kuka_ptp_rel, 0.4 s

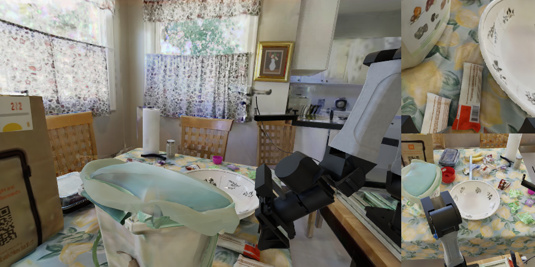R joints 12 100 26 24 19 10, 318 20 54, 67 -18 -72, -13 -98 13, 45. Camera 423 456 405, 14 -97 -22, -99 -16 5

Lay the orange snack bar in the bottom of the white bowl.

PTP_REL {A1 -1.03, A2 1.89, A3 5.37, A4 -3.89, A5 -0.39, A6 1.20}
GRIP(49.9)
